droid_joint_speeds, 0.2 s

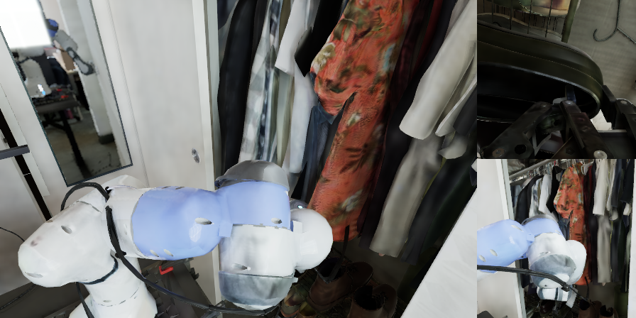R joints -60 65 42 -120 -73 154 -70, 512 -16 -137, 5 22 -97, -97 -22 -10, 28. Camera 8 -481 737, 48 69 -54, 82 -57 0

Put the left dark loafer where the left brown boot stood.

[-0.37, -0.47, 0.40, -0.43, 0.36, -0.10, -0.15, 1.00]
